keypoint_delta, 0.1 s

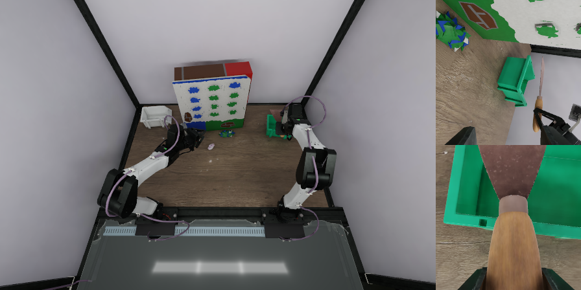R 344 820 601, 2 84 54, 100 0 -3, 28. L -82 759 528, 65 39 65, 27 -92 28, 36. Camera 958, -1 85 52, 100 1 0

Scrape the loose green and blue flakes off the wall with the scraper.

R475488463525502495469502498 L500500500499504499501496501
